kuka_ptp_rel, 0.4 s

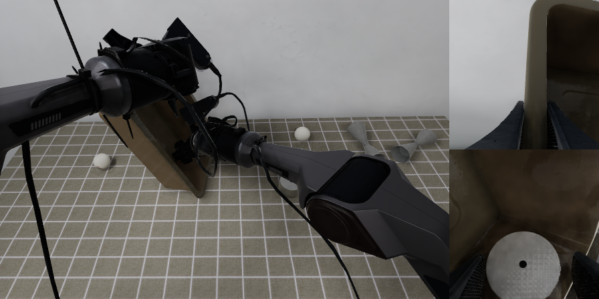R joints 41 149 -122 -31 29 35, 515 99 33, 65 25 -72, 47 -88 11, 65. L joints -33 108 -89 68 60 -33, 485 186 271, 78 47 -42, -7 -60 -80, 14. Camera 17 20 535, 69 1 -72, -1 -100 -3

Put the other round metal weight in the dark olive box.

R: PTP_REL {A1 -1.21, A2 -12.46, A3 17.65, A4 -1.68, A5 -5.36, A6 2.67}
R: GRIP(65.7)
L: GRIP(0.0)
